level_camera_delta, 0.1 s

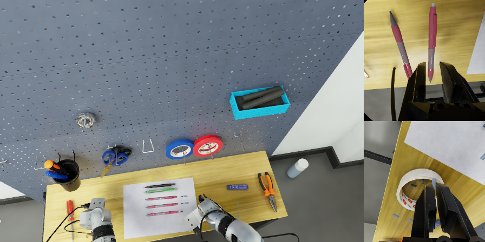R 98 1092 199, 1 100 9, -57 -7 82, 4. L -288 1092 149, 1 100 0, 100 -1 8, 19. Camera 1132, 1 87 49, 100 -1 0

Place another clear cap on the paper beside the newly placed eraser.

R468500508504523504497 L500500500500500500501
